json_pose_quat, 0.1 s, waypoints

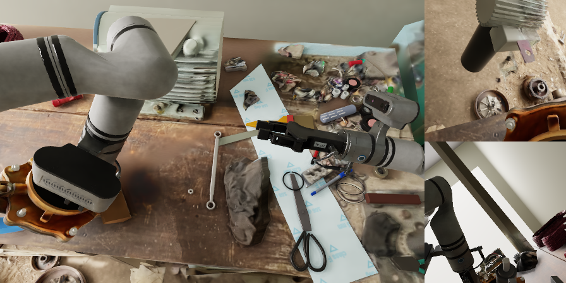R 390 -40 243, 8 99 8, 81 -2 -59, 37. L 246 293 180, -31 48 -82, 29 87 40, 20. Camera 127 33 648, 49 5 -87, 9 -100 0
{"right": {"position": [0.390, -0.040, 0.243], "rotation": [0.641, -0.618, -0.283, -0.356], "gripper": 0.037}, "left": {"position": [0.246, 0.293, 0.180], "rotation": [0.188, -0.106, -0.948, -0.234], "gripper": 0.020}}

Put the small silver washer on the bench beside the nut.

{"right": {"rotation": [0.639, -0.621, -0.281, -0.356]}, "left": {"position": [0.241, 0.312, 0.190], "rotation": [0.215, -0.123, -0.934, -0.259], "gripper": 0.019}}
